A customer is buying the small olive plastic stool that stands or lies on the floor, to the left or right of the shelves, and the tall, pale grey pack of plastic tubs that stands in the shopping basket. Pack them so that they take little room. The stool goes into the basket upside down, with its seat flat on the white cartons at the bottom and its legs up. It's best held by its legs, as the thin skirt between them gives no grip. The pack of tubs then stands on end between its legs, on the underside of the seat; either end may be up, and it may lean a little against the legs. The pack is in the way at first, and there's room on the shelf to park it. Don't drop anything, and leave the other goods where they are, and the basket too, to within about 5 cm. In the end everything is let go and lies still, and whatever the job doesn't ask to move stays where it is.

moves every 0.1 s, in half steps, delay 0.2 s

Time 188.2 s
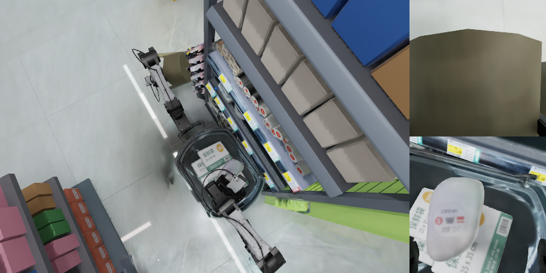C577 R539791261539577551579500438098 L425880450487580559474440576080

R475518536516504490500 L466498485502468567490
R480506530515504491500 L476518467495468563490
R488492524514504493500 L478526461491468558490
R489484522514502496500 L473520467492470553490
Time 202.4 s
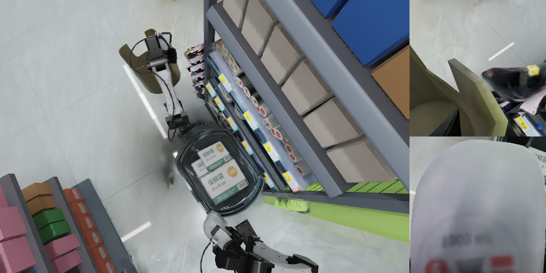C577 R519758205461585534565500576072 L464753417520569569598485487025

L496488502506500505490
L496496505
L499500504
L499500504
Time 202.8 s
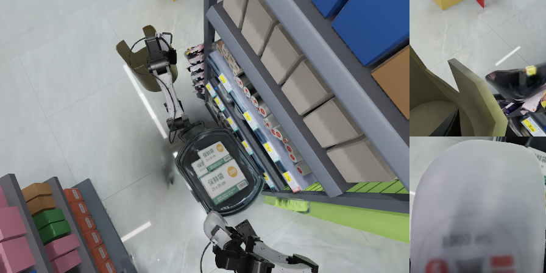C577 R519758205461585534565499576072 L464750416517567572599491486025

hold
hold
hold
hold
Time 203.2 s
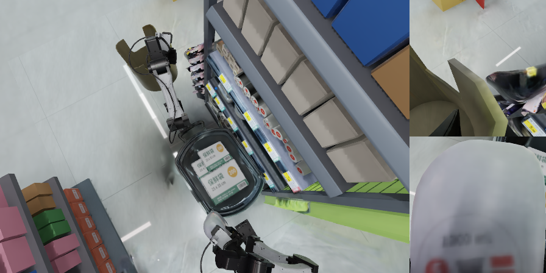C577 R519758205461585534565499576072 L464750416517567573599491485025

hold
hold
hold
hold
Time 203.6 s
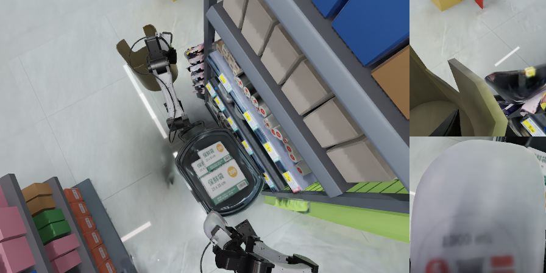C577 R519758205461585534565499576072 L464750416518566573598490485025

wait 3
L509492489503502503490
L519482477508506506490
L533464454515510510490
L544448435520514514490
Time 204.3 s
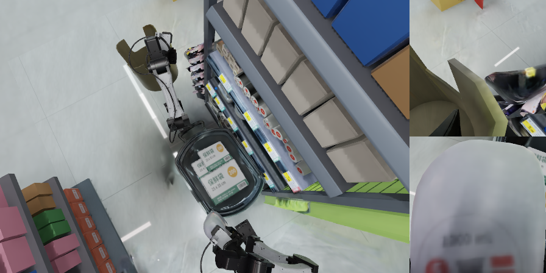C577 R519758205461585534565499576072 L464750416518566573598491485025

L550434409528520516490
L550426393533522517490
L543430382537526515490
L537432377540530515490
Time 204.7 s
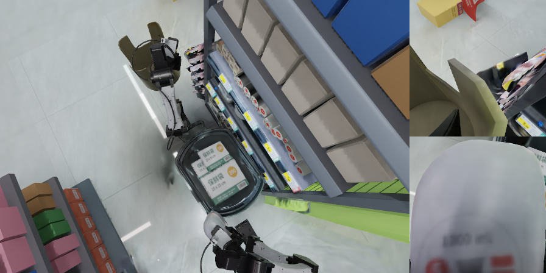C577 R519758205461585534565499576072 L471741405521557579597499475025

L513446381536526509490
L499456379532522506490
L487462378533526501490
L481464375535530498490
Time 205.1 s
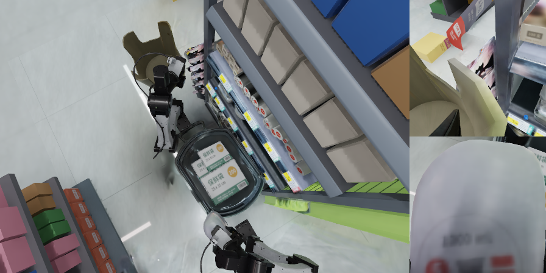C577 R519758205461585534565499576072 L479729380538538585588513455025

L472474373535538495490
L464480374534540494490
L459490380530546491490
L458496387529550490490
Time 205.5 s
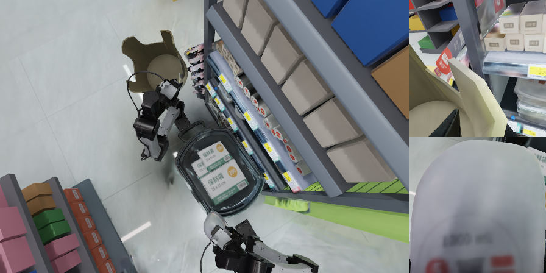C577 R519758205461585534565499576072 L476723357557519580578520440025

L462502398526554490490
L470506405523558491490
L475508414521562494490
L475510420519566495490
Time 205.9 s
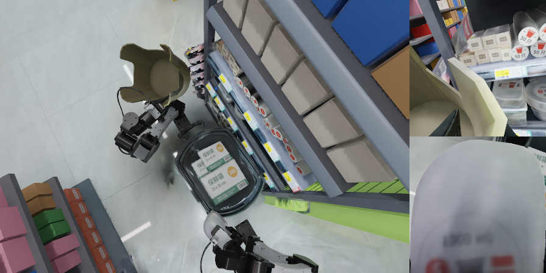C577 R519758205461585534565499576072 L469722341574503567564525427025

L474512424517570498490
L472514427517570501490
L470516433517572501490
L469520438517572504490
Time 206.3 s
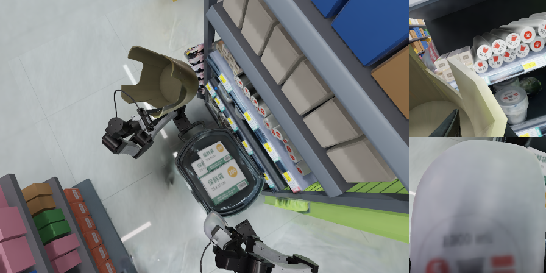C577 R519758205461585534565499576072 L463723327594493534535530411025

L469522446516574506490
L473524451516574508490
L475526461517574511490
L477524465517572511490
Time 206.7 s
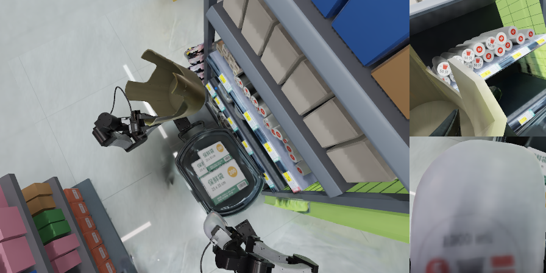C577 R519758205461585534565499576072 L457725319600491502505536407025

L482526475515572513490
L485530480517572514490
L493534489517572514490
L500536497517572514490
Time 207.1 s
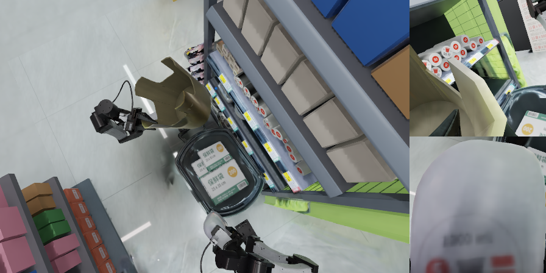C577 R519758205461585534565499576072 L454728315594499465468540414025

L510540503516572516490
L516540506517570514490
L528542507517570514490
L535542508516570516490
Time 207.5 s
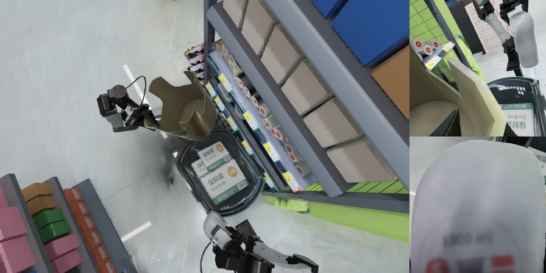C577 R519758205461585534565499576072 L453735315575510435437539433025

L545548506514570517490
L546552501514572514490
L549560491514572511490
L550566484512572510490
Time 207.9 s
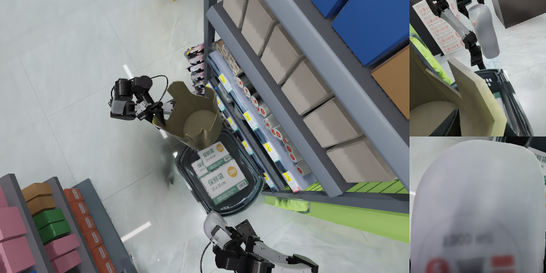C577 R519758205461585534565499576072 L459743318548524415414533461025

L555572471511572509490
L553578461509574508490
L544578450508566509490
L536584447509554518490
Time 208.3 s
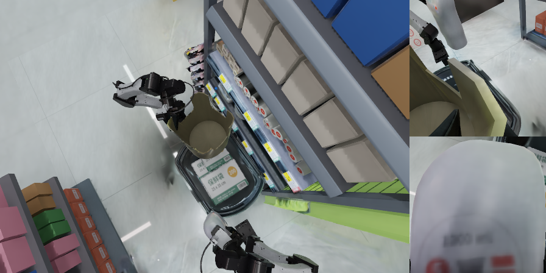C577 R519758205461585534565499576072 L471755316514536408404528496025

L528574453509542515490
L519560458504536511490
L506540468499528507490
L498526475495524503490
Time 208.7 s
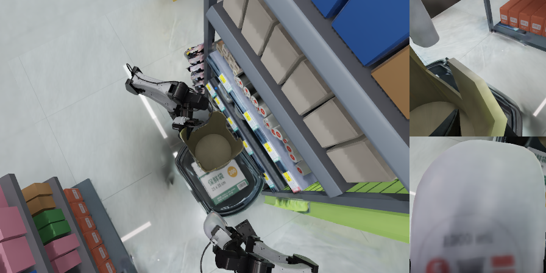C577 R519758205461585534565499576072 L482769307487545412405519524025

L484514484493518505490
L478504489492514504490
L474500494491512505490
L474498494491512508490
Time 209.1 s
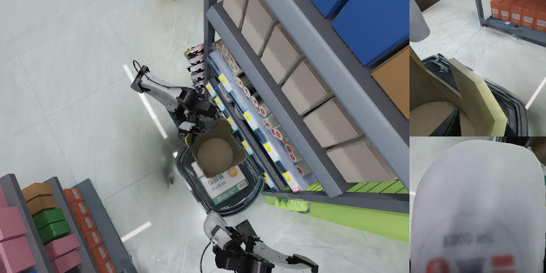C577 R519758205461585534565499576072 L485773305482547414406518529025

L473498495491512508490
L474498494491512508490
L475496495491510508490
L483492496492508506490
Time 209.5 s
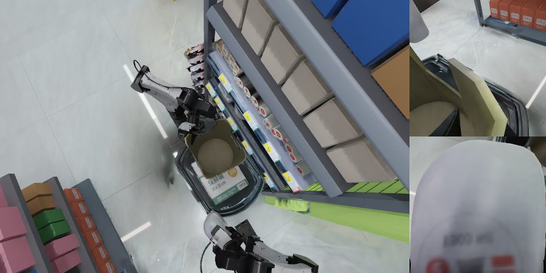C577 R519758205461585534565499576072 L484773305481547414407518531025

L488492498492506504490
L493494499
L496496499
hold
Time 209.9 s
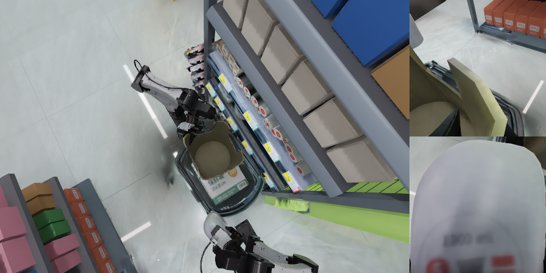C577 R519758205461585534565499576072 L482773304477544413407517533025

hold
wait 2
L508512494503502503490
L517522486506504502490
L533542470507508504490
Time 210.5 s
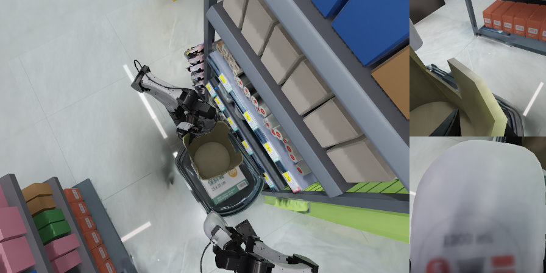C577 R519758205461585534565499576072 L482772304476543413408517534025

L546558457506512502490
L556586445507516504490
L564604436510518503490
L558616436510516503490
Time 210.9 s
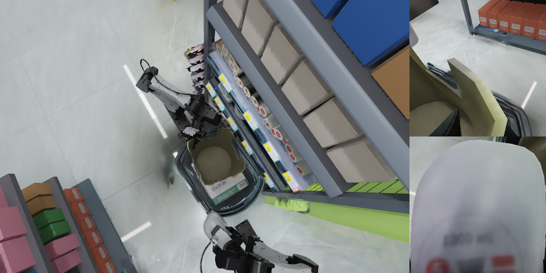C577 R519758205461585534565499576072 L489781297469543415409513540025

L550616440509514502490
L534596453504512498490
L522582464501510498490
L512558476500506497490
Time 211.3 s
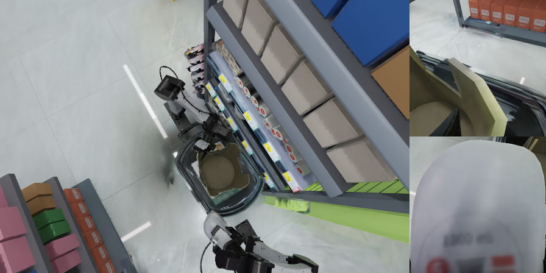C577 R519758205461585534565499576072 L497801287460546421413508549025

L507544482498504496490
L499530492
L495526496
L497516497
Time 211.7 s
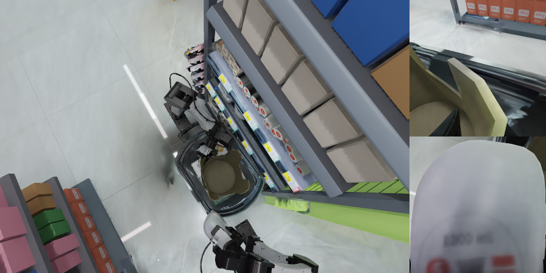C577 R519758205461585534565499576072 L499809284459546421415510551025

L498510499
L500508497
L501506498
L501506498
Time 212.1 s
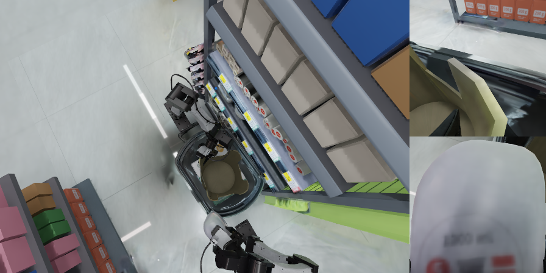C577 R519758205461585534565499576072 L499810284458546422415510551025

L501506498
L501506498
L501504498
hold
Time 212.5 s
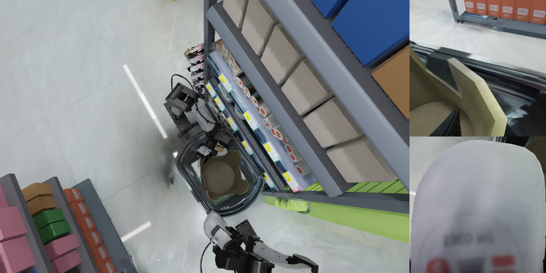C577 R519758205461585534565499576072 L499810284458546422415510551025

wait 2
L500508500
L499512502
L497518503503502500490
L495520503
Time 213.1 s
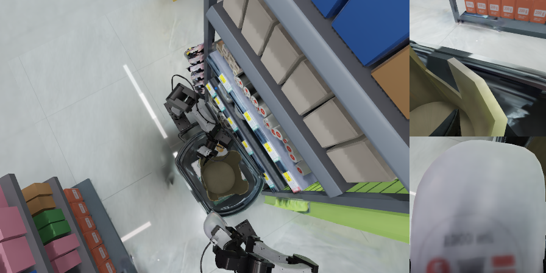C577 R519758205461585534565499576072 L499811283458546421415510551025

L497520503503502497490
L497518503
L497518503
L497520503499502494490
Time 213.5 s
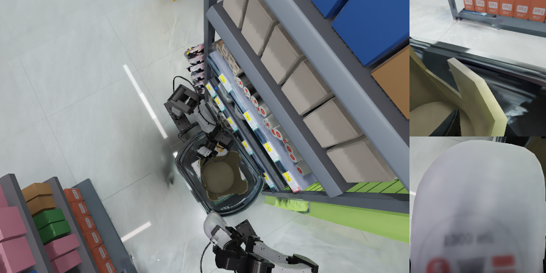C577 R519758205461585534565499576072 L499814283458547422415509551025

L496522505
L497520503
L497520503
L497520503
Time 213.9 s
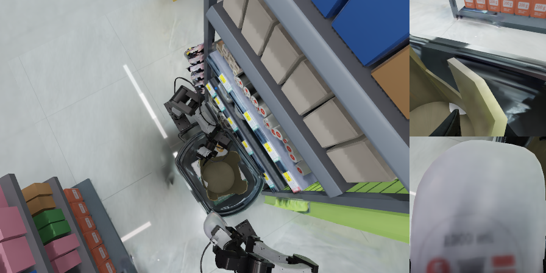C577 R519758205461585534565499576072 L499817283459547422415510551025

L495524503
L493526505
L494526508506500502490
L492526509507498504490
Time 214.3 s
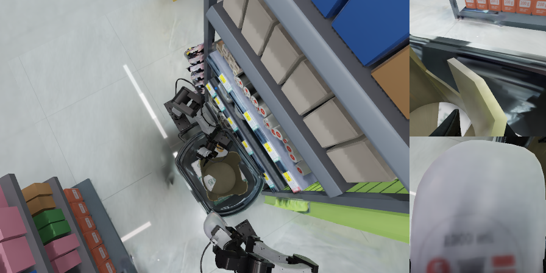C577 R519758205461585534565499576072 L499818283459546421416513552025

L494526511510498503490
L494526511510498503490
L495526512510498503490
L495526512510498503490
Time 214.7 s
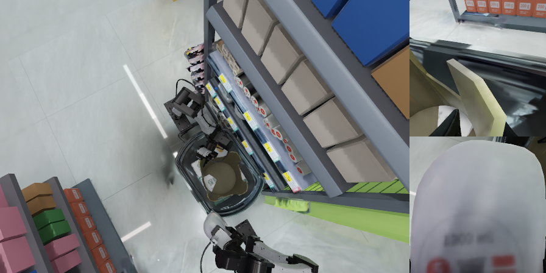C577 R519758205461585534565499576072 L499818282458544421416515552025

L500500500500500500490
hold
hold
hold
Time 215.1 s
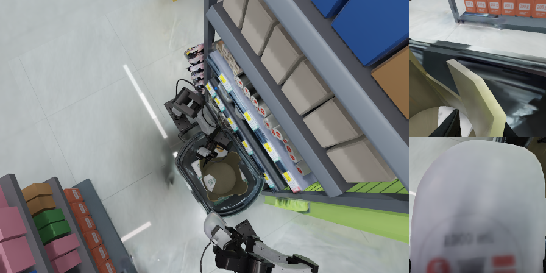C577 R519758205461585534565499576071 L499818282458544421416515552025

L500502500500500500540
L500500503500500500540
R506490505 L499502504503500503531
R514478509502502501490 L499504504505498504500
R519460521502504504490 L501498506505496504500
R524450533505508504490 L501492508506496505500
